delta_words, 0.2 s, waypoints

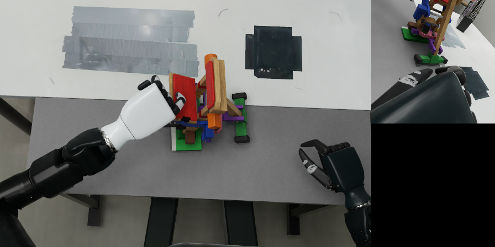R 254 1016 221, -79 35 50, 32 -47 83, 3, tips -13 83 194, -6 108 192, -15 81 136, -37 91 130, -58 103 126. L -25 939 317, 53 68 51, 73 -67 14, 15, tips 19 65 195, 27 134 187, 33 95 136, 54 101 128, 77 112 122. Camera 1140, 0 96 26, 100 0 0

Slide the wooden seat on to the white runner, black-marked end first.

R right 0 tipaway 0 close 1t500500500 L up 3 tipaway 1 tipright 2 close 15t500500500
